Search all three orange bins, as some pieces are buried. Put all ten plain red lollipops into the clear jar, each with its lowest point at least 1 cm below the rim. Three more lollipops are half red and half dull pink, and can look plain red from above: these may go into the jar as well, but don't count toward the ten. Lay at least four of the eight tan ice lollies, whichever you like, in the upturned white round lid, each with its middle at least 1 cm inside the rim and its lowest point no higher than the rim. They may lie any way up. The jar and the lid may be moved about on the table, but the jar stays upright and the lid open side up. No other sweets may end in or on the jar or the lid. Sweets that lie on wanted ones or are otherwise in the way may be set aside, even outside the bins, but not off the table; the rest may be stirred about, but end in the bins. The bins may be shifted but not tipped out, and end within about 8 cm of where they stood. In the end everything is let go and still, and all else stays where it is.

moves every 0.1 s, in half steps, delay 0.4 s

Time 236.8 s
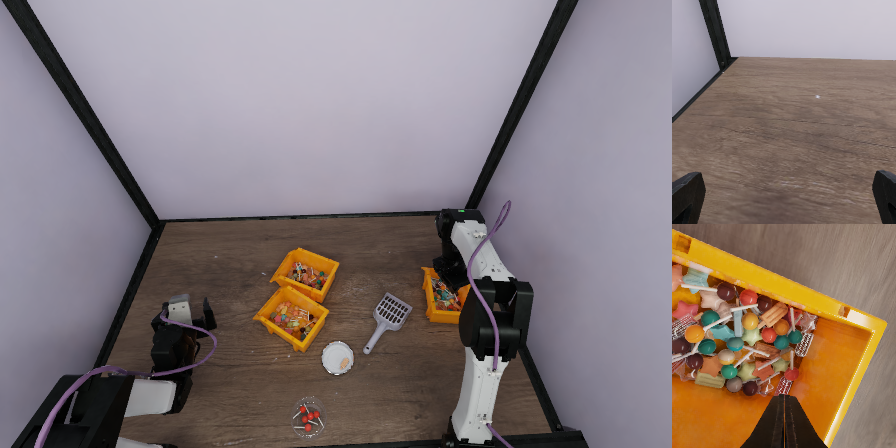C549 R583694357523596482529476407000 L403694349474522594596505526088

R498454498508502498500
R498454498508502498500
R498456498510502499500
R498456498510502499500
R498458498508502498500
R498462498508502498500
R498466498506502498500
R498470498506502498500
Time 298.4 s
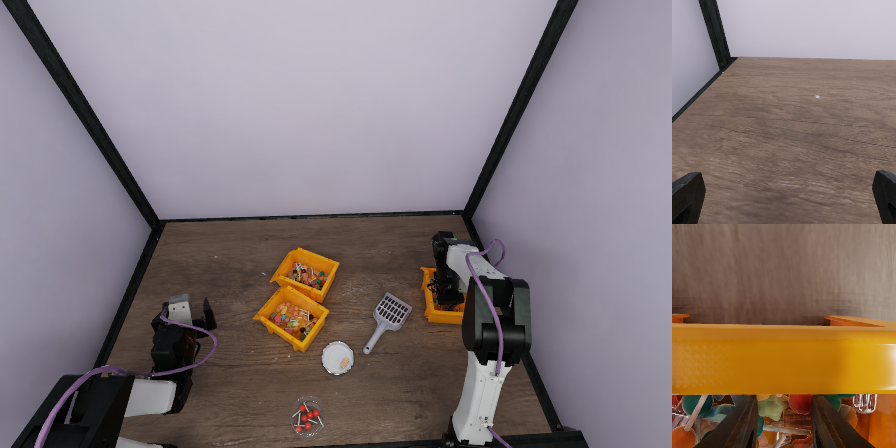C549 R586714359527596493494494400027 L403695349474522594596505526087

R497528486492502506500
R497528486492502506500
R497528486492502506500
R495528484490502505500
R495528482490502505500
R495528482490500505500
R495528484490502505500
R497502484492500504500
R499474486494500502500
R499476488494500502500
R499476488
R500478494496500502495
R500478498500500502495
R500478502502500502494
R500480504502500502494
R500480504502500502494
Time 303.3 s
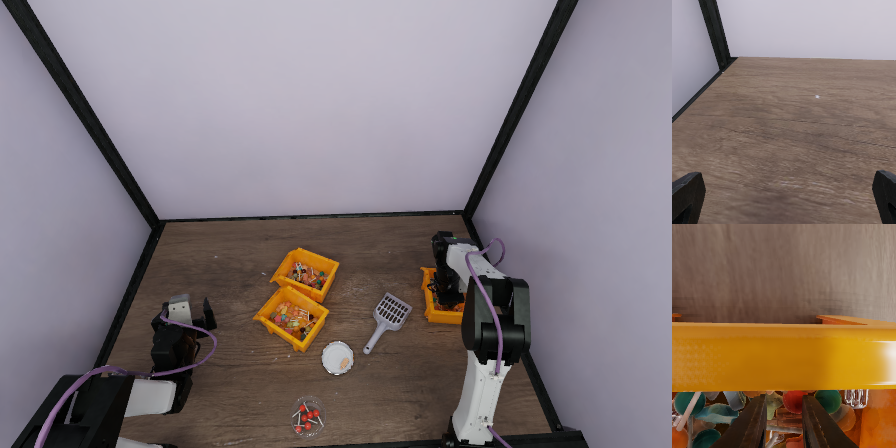C549 R586714358527596491494492400017 L403695349474522594596505526087

R498530496498502504495
R498530498500500504495
R498530500500500504495
R498530500
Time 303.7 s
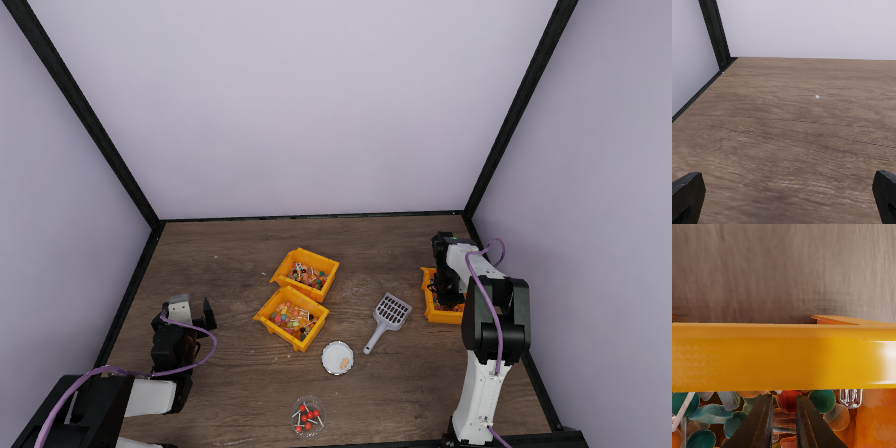C549 R586714357527596489494490401008 L403695349474522594596505526087

R498532500
R498532498
R498532500
R498532500
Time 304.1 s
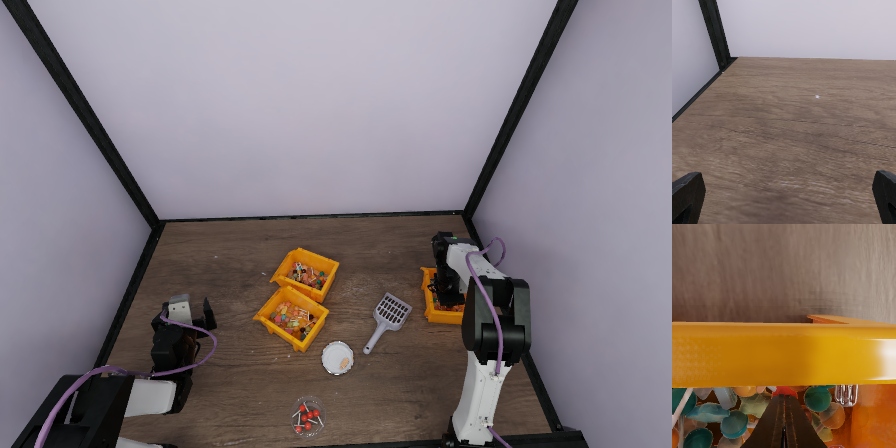C549 R586713357527596489494490401000 L403695349474522594596505526087

R498532498
R498532500
R498532498
R498532498
R498532498
R498532498
R498532498
R498524500
R498518500
R498512500500500502521
R500504500500500500521
R500496498500500500517
R500488494
R498464496
R496442498
R488408501
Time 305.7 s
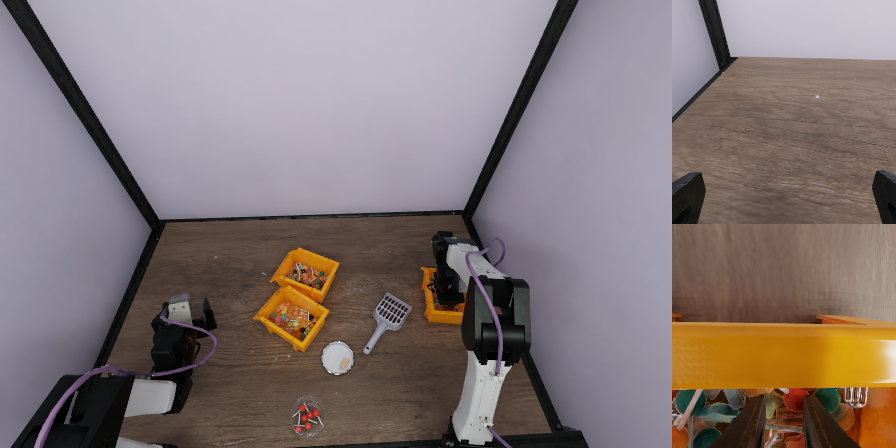C549 R586714358527596491494492400020 L403695349474522594596505526087

R482382503
R476374499
R470374490
R471400482500502500500
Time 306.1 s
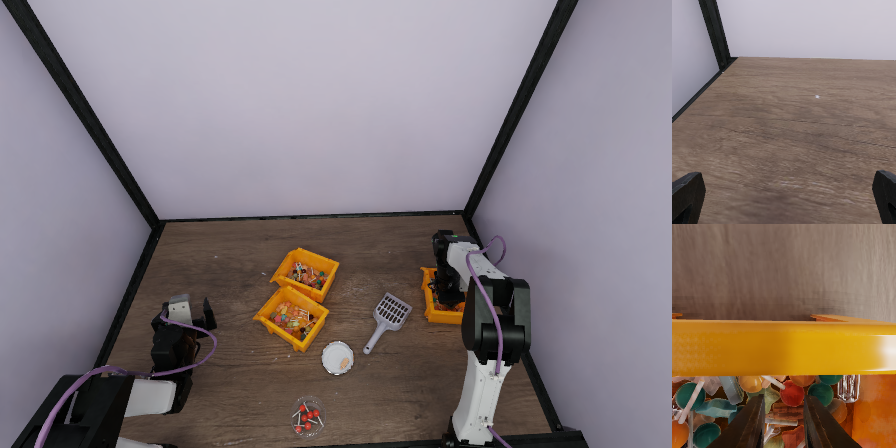C549 R586710358527596490494491401020 L403695349474522594596505526087

R475424477
R474450471510498495506
R467456474525492487506
R457458478543486478500
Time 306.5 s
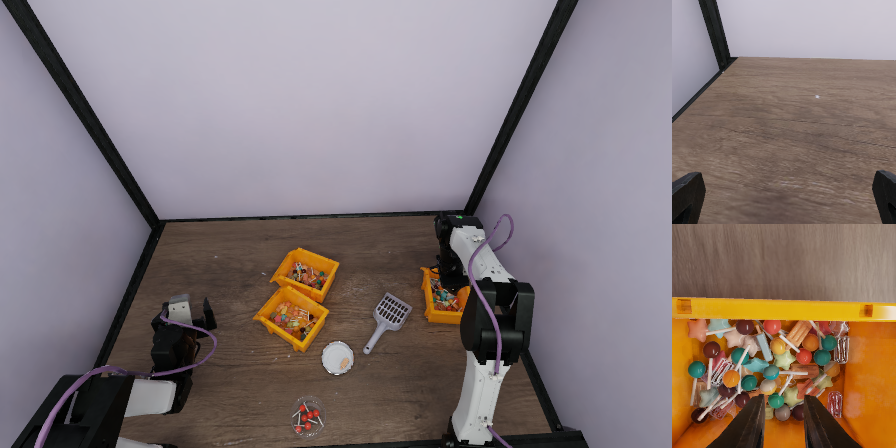C549 R583694362527596493495494400020 L403695349474522594596505526087

R455454487560482471500
R468460504560486473500
R481466519555490475500
R498472530541498482500
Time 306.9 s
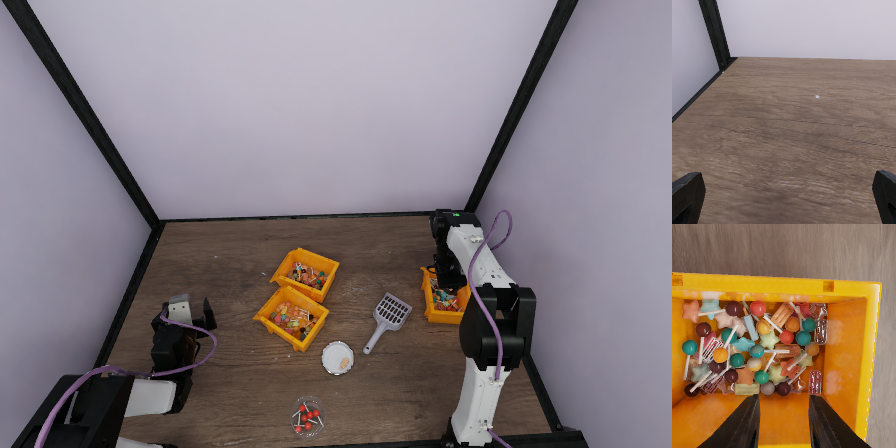C549 R578691356529595495498496400025 L403695349474522594596505526087

R507480526527502487500
R509480519519504491500
R507482512514502493500
R506482506510502493500
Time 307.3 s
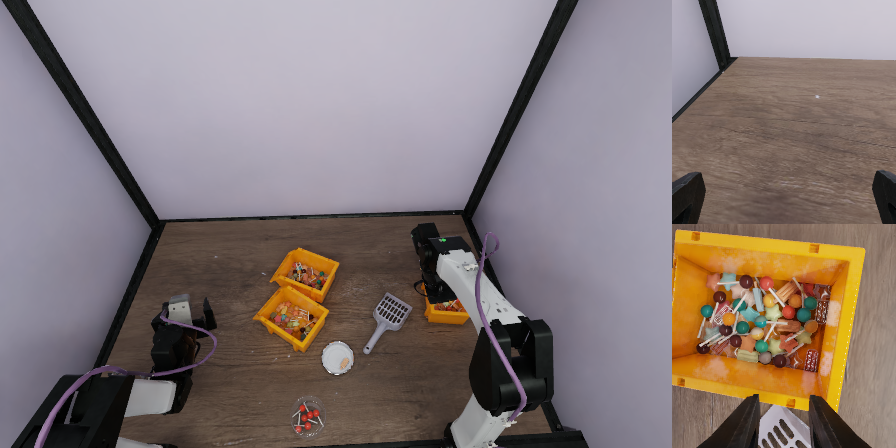C549 R572688354537591518508516402025 L403695349474522594596505526087

R506484504510502495500
R506484502508502494500
R506486502508502494500
R504486502508502494500
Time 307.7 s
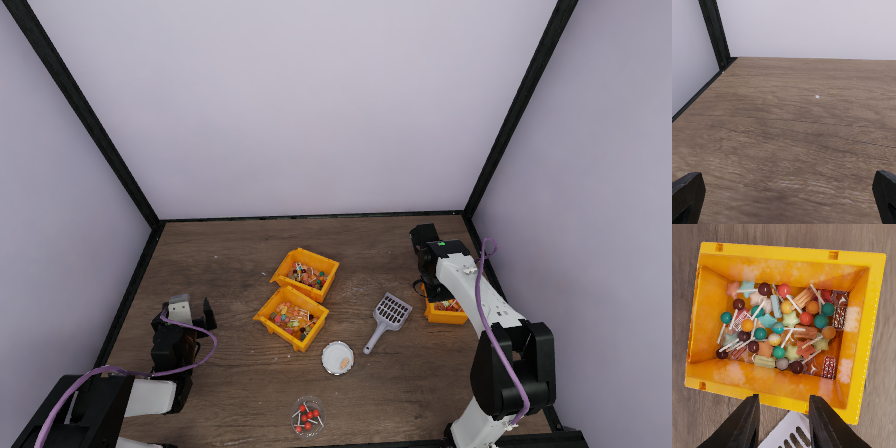C549 R573688356539590522508520402025 L403695349474522594596505526087

R506486502508502494500
R506484502508502494500
R506484502508500494500
R506486502508500494500
R506486500508500494500
R504486500508500494500
R506484500508500494500
R506484500508500494500
R506482500508502494500
R506482500508502494500
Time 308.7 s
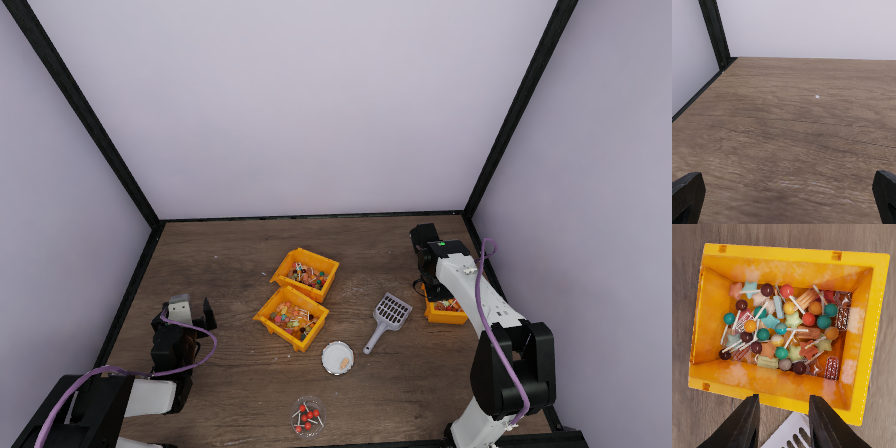C549 R573688356539589522507521402025 L403695349474522594596505526087

R506482500508500494500
R506482500508500494500
R506482500508500494500
R504484500508500494500
R506482500508500494500
R504484500506500494500
R504486502506500496500
R502488502506500496500
R502488502504500496500
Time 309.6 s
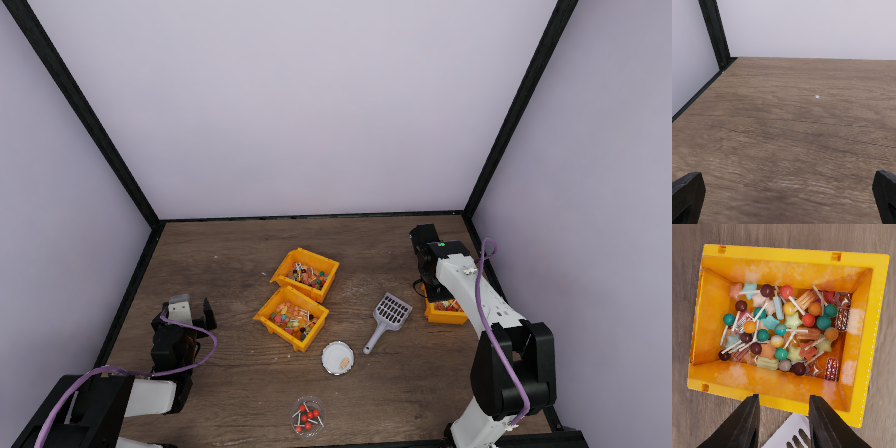C549 R573688356540589523507521403025 L403695349474522594596505526087

R506490502500494496500
R510492503496486494500
R522496505486468491495
R532500508477452489495
R543506512467436488494
R545512514459424488494
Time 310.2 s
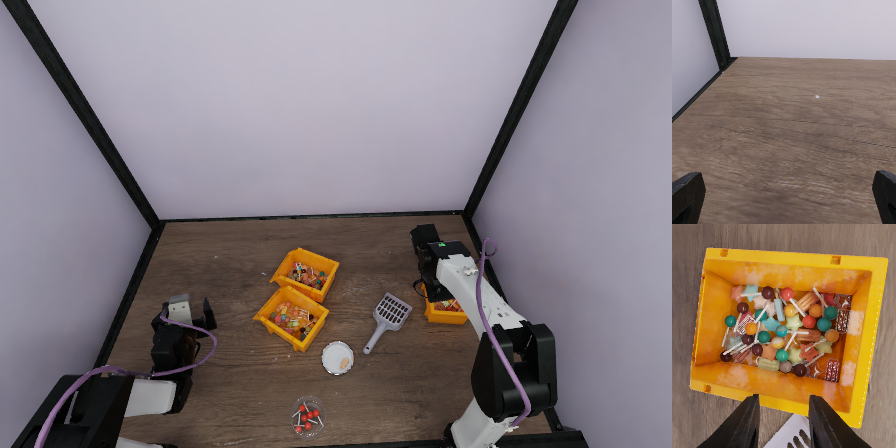C549 R573687356540589523509521403025 L403695349474522594596505526087

R533514518460424492495
R523512523466428494495
R515514525478444499500
R513518525486460501500
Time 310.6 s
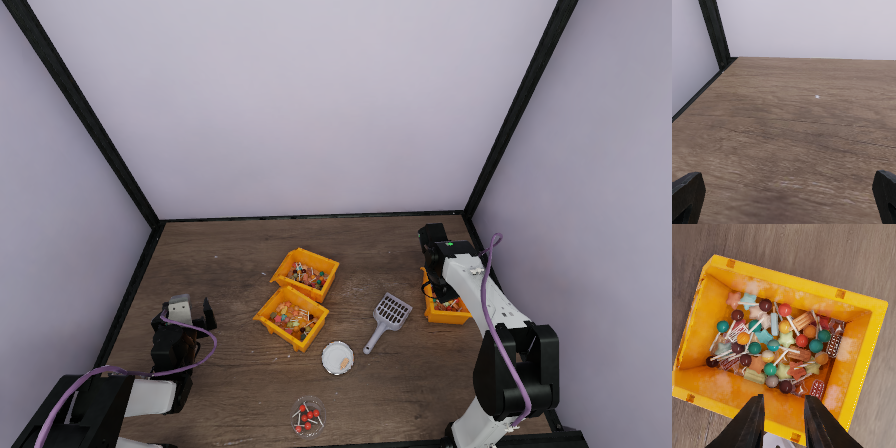C549 R580688355541589519530507405018 L403695349474522594596505526087

R514536529494474502500
R518552531498484502500
R520564529502490502500
R521572525502494504500
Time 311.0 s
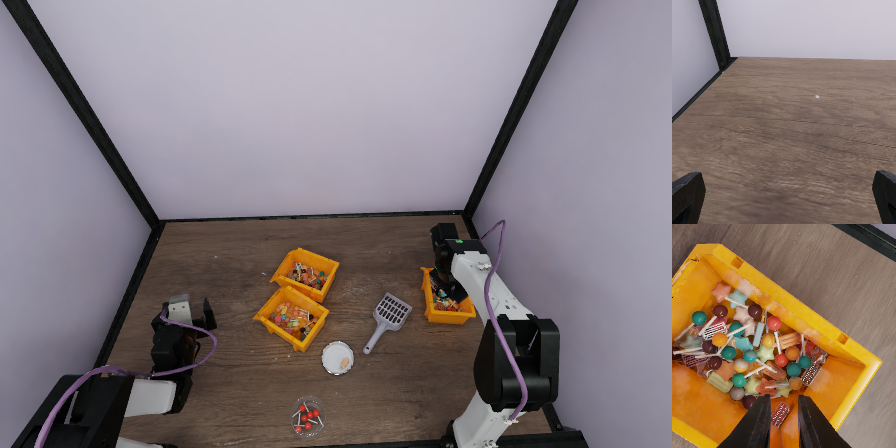C549 R584691356538591515554491417014 L403695349474522594596505526087

R517560523502494504500
R511544525504494504500
R505526520504494504500
R499516516504496504500
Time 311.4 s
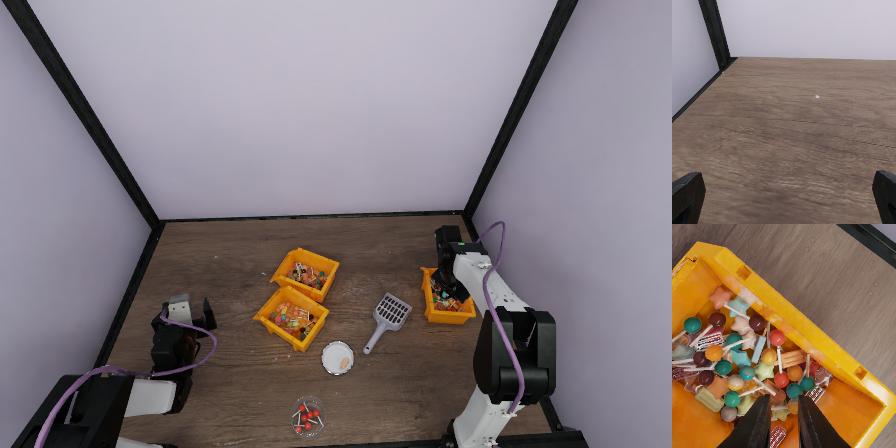C549 R587699358538591515558489419014 L403695349474522594596505526087

R497512510
R498512508
R498512506
R498512504
